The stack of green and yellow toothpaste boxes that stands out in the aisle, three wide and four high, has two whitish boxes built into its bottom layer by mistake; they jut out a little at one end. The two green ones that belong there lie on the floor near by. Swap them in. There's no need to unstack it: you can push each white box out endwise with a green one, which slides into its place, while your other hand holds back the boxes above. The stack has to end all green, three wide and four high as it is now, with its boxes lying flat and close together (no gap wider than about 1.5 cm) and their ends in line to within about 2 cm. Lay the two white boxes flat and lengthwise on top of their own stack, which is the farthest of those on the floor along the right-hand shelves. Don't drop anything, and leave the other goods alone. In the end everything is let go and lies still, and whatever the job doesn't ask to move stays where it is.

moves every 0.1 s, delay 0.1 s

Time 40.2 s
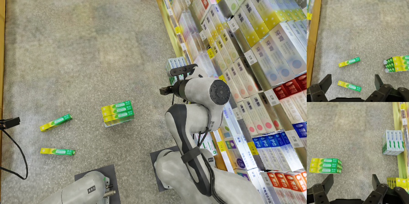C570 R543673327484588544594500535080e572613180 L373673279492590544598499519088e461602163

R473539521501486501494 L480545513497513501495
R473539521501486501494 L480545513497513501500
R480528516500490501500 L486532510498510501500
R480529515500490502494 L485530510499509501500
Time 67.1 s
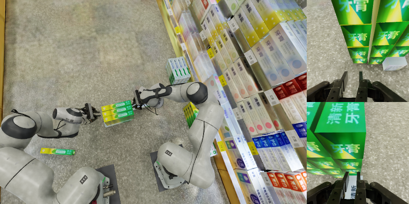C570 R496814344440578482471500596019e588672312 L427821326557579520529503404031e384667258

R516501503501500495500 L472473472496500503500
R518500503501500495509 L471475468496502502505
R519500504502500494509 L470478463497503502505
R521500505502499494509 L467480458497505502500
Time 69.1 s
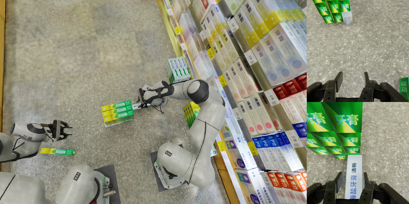C570 R508813348450585484471501596049e588664312 L382811287555583507513500401051e373650235

R520499505502499494500 L471494473499505501500e494497479
R521499506503499494506 L470495472499505501500e493498477
R521498506503499494506 L469496471500505501500
R522499507503499493506 L466498470500504501500
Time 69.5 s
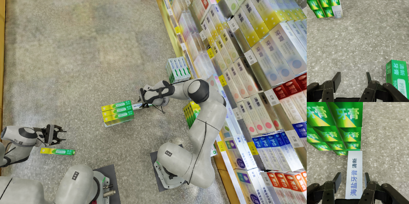C570 R511813349451586485471501596055e588662312 L373810278555584504507500400055e371650230

R519499506502499494500 L473499477500503500500
R518499506502499494500 L472502475500504500508e492508477
R517499506502499494500 L470504473500505500508e492512476
R517500506502499494500 L466506471501505500507
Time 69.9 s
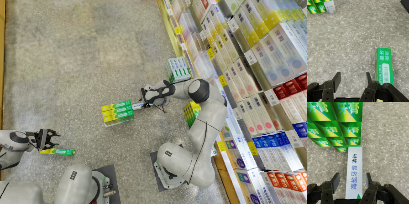C570 R514813350453587485471501596058e588661312 L364810270554584501503499400059e370651224

R516500505502499494500 L473506479
R516500505502499494507 L473506480502503500500
R516499505502499494507e500493499 L475506482501504500500e493516477
R516499506503499494507e501494499 L476506482501504500500e494517476
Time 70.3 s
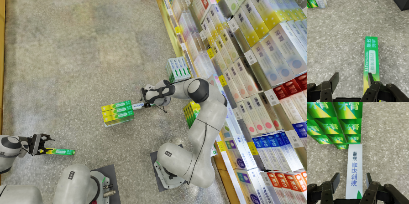C570 R515813350455588486471501596061e587660312 L355811261554584499499499400063e368654219

R515499506502500495500 L478505485501503500500
R515499506502500496500 L481505488
R515499505502500497500 L487504493
R516499506502500497500 L490503496501502500505e497512482
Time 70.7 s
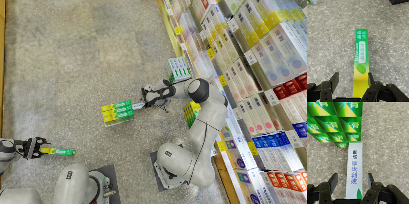C570 R516813350457589486471501596065e587660312 L349812256553584497497499400063e366657214

R516499506502500496500 L491502497501502500505e497512481
R516499506502500496500 L491501497501501500505
R516499506502499496500 L490502496
R515499505502499496500 L491502495
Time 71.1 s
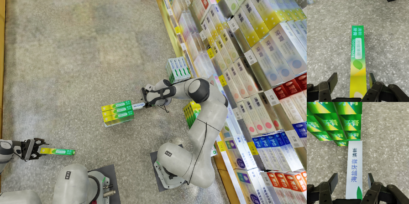C570 R517813351458589486471501596065e587659312 L347813254553585496493500400068e366659210

R515499505502499496500 L492501497e498511484
R515499505502499496500 L493501498e498511483
R514499505502500496500e504496498 L495500501
R513499504502500496500e504496498 L497501502
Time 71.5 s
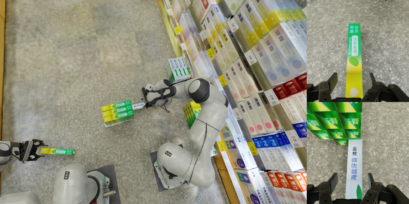C570 R518812351458590487471501596065e588659312 L344813252553585495492500400068e366661208

R512499504502500497500 L499501502
R511499504 L499500503
R511499504 L499500504
R510499504 L499499503
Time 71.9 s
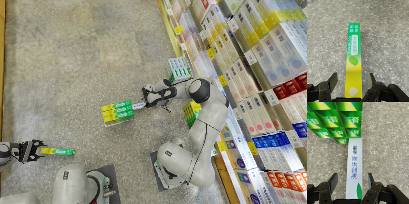C570 R519812351459590487471501596065e588659311 L344813252553585496493500400068e365662206

R509499504 L499500503
R509499504 L499500502
R509499504 L499500502
R509499504 L499500502
R509499504 L499500502
R509499504 L499499502
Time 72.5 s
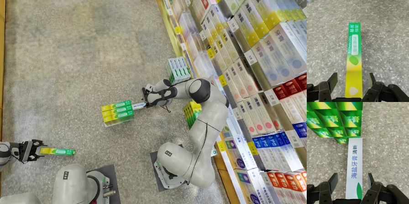C570 R519812351460591487471500596065e588659311 L344813252553585496493500400068e365662206

R507500503 L500500502
R505500502
R502500501
hold
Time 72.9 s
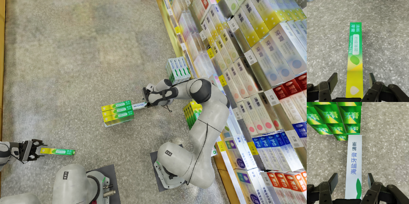C570 R521812352460591488471500596065e589659311 L344813252553585496494500400068e365663205

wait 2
R498510499 L502508499
R497519498500501499500 L505517499
R495533498500502500500 L508529499
R491544499500503500500 L510539499
R490547501 L506540499e500534498
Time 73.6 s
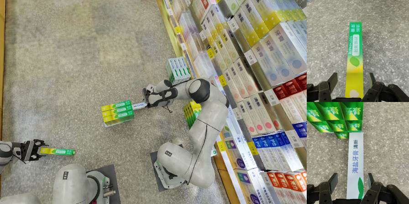C570 R522815351462592488472500596065e588660312 L346817252554584496494500400068e365666205

R490546504e496548504 L502537499e500533499
R492535506500501501491e499539502 L498525500501500502488
R494524507500501501492 L496514502502500502488
R496515507500501501492 L495505502501500502489
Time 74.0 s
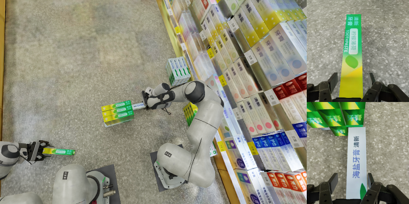C570 R520824350462592488473501596060e587668313 L349827251555584496494499400062e365674205

R497510506 L495500502
R497508505 L496499502
R497508503 L497499502
R496508503
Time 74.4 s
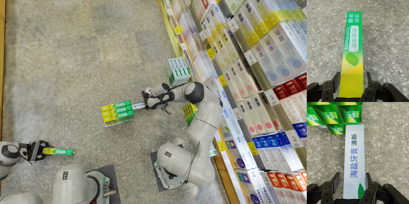C570 R520825351462592489473500596056e587670313 L348827252554584496494499400056e365676205

R496508503
R496508503
R496508502
R496508502500500501460 L499500500500501501460
R496508502500500501460 L500500499500501501460
R496507502499500501460 L501500499500501501460
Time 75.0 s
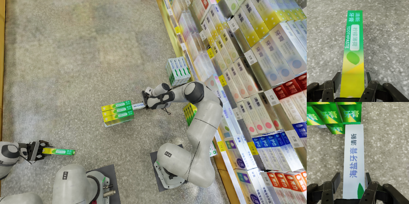C570 R520825351462592489473500596047e587670313 L347827252554584497494500400047e365676205

R496507501499500501461 L501500499500501500461
R496507501499500501462 L501500499500501500462
R496507501499500501462 L501500499500501500462
R496507501499500501462
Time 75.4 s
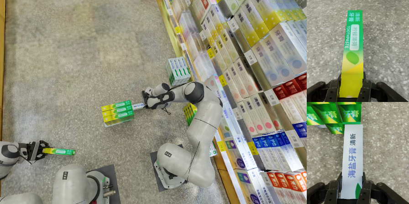C570 R520825351462592489473500596038e587670313 L347827252554584497494500400038e365676205

R496507501
R496507501
R496507501
R496507501
R505506503 L501490499
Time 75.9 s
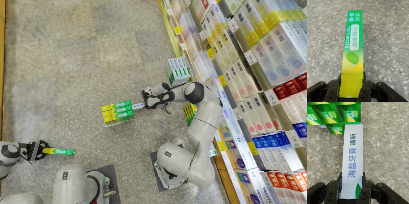C570 R520825351462592488473501596038e587670313 L347827252554584497494500400038e365675205

R514504505 L502479500
R523496512500503501490 L513474508500498502490
R532489517501506501490 L524469517500496502490
R535483519501506501490 L534467522500493502490
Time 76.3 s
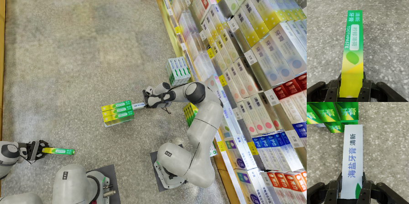C570 R523825353461592489475501597038e589671312 L347826254552585498495501400038e365674205

R531473520501508501490 L535471519499493501490
R526463521500510501490e527476486 L531476513499494501490
R523456522500511500490e523470486 L525480509498495501490
R518460516499508500490 L518484505498496501490
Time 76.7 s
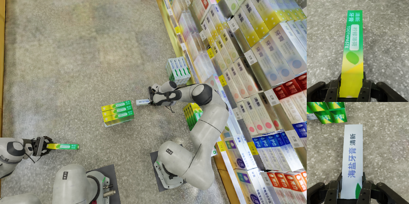C570 R532822361459591495486499599038e596670309 L355822261550586501500501400038e365667205

R519459514499509499490 L516485505498496501490
R519457512498510499490 L516486507498496501490
R520454513498512499490 L517486509498495501490
R516459507498509500490 L514486507498496501490
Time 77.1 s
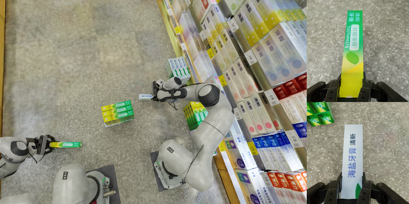C570 R538814369459591500497498600038e601666306 L360821264550587503503502400038e365665205

R518458507498509500490 L515486507498496502490
R518457508497511500490 L515485508498496502490
R520454512497513500490 L517485508498496502490
R515460507497510500490e508468488 L514485505497497501490
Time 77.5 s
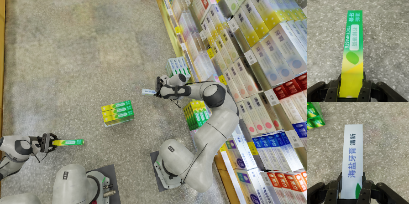C570 R544805376459591505508498600038e603660303 L363821267549587505507502400038e365664206

R517461509498511500490e508470487 L514486506497497502490
R519462511498512501490 L514486506497496502490
R523461515498514500490 L516486508497496502490
R518467509498511500490 L514487504497497502490
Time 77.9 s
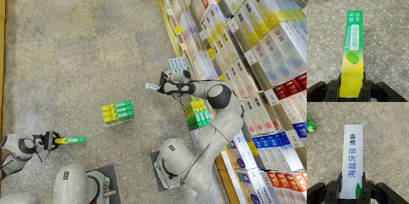C570 R550797382460591510521499598038e606655301 L367820271548588507510502401038e365663207

R519468513498512500490 L514487504497496502490
R520469517498514500490 L514487505497496502490
R522468522498516500490 L515487505497496503490
R526470527498517500490 L517487506497496503490
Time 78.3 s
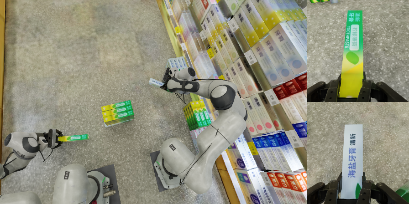C570 R557791388462591515534499594038e607652299 L372819274547588508513502401038e366662209

R528472530499518500490 L518487507497495503490
R526476528499517500490 L517487506497495503490
R527481529498518500490 L517487506497495503490
R529485531498518500490e495497503 L518487506496495503490
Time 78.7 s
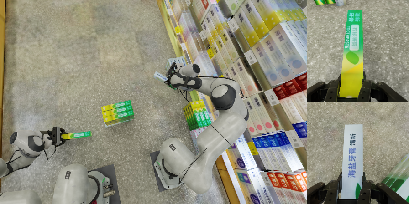C570 R566785398464591522551499586038e607650299 L377818279545589510518503402038e366661212

R527488530499517500490e494499505 L516487505496496503490
R527491533499517500490 L516487506496496503490
R526495536499518500490 L516488506497496503490
R522498535499517500490 L514488505497496503490
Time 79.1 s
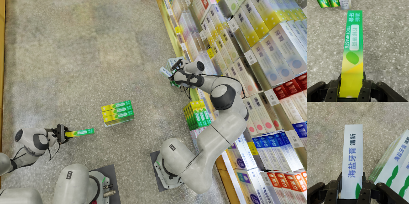C570 R576783406469591527566500576038e606651299 L382818283543589511521502402038e366660217

R522498538500518500490 L515488505497496504490
R523497540500518501490e488516513 L515488505496495504490
R523496539501517501490e490517511 L514488504496496504490
R526496541501518501490 L513489504496496504490
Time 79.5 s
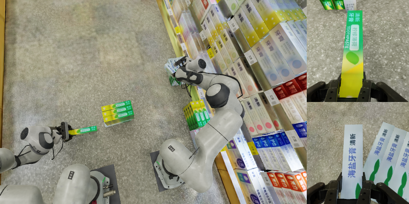C570 R584783415475592531578501562038e603654302 L388818287541590512525502403038e367659222

R529496542501518500490 L512489503497496504490
R526496540501517500490 L510489502497497504490
R522495539501516500490 L508490499497497504490
R517493537501514500490 L505491497497498504490
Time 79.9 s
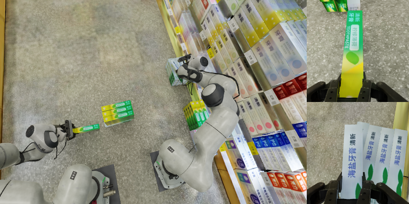C570 R593785424481592535588501547038e602660305 L392818290538591513527502404038e369658227

R515492534501512500490e490521508 L502491496497498503490
R512491531501510500490e492520506 L501491495497498503490
R511491527501509500490 L500491495497498503490
R508491522502506500490 L500490495497499503490
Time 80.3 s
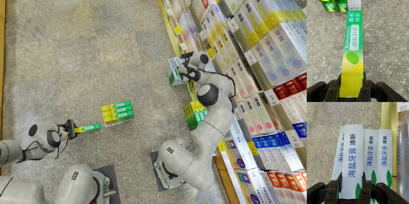C570 R598785430485592536594501535038e599665307 L393818290537592512528501404038e370657231

R505491520502504500490 L501490495497499503490
R502490519502503499490 L501490496498499503490
R501488519502503499490 L501491496498499503490
R502488519502504499490e496510502 L502491496498498503490
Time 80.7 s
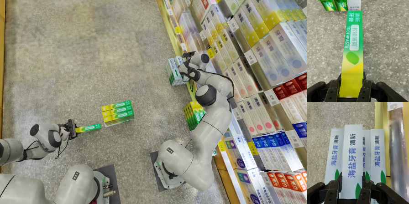C570 R602786433487592537595502530038e598669307 L394819291535593512528501404038e371657233

R503488519501504499490e497511502 L502491496497498503490
R502488518502503500490 L502491496497498503490
R501488516 L500490496497499502490
R499488513 L499490495498499502490
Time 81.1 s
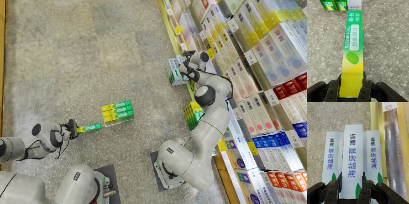C570 R603786435489592537597501526038e598672307 L395819291534593511529501404038e372657235

R497488511 L498490495
R496487510 L498490494
R495486510 L498490494
R495486510 L498490494
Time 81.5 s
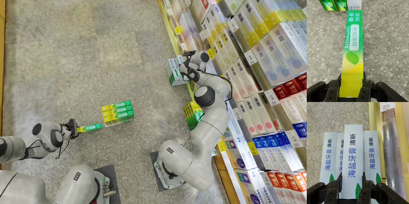C570 R604786436489592538597501525038e598673307 L395819291534593511528501404038e372656236

R495486510 L498490494
R495486510 L498490494
R495486510 L498490495
R495486510 L499492497
R496488508 L500495499
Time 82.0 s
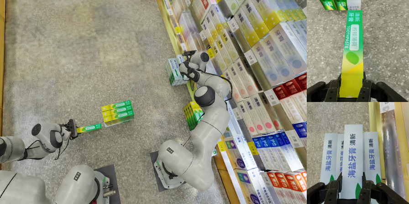C570 R603785437489592539597501526038e598673307 L395818290533594511529501404038e372655236

R497492505 L501498500
R499496502
hold
hold
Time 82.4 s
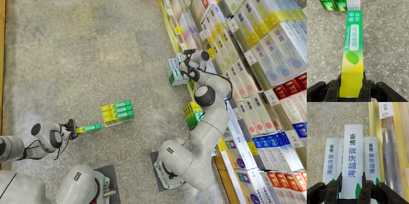C570 R603783438489591540597501526038e598673308 L395817290532594510529500404038e373653237

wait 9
R501499499
R499506501
R498512503
R497519505
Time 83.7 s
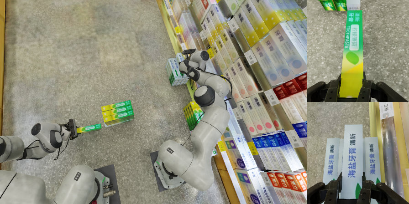C570 R602783439489591539597501526038e597673308 L395817290532594510529500404038e373653237

R496524507
R497526507
R499525506
R501519505
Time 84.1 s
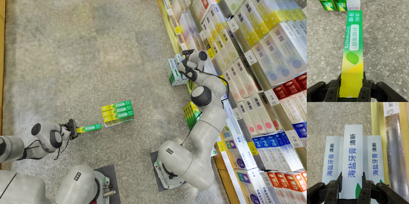C570 R601788439489592538596500527038e595677309 L395817290532594510529500404038e373653237

R502512504
R501512502501500501516
R500512500500500501516
R500511500500500501516
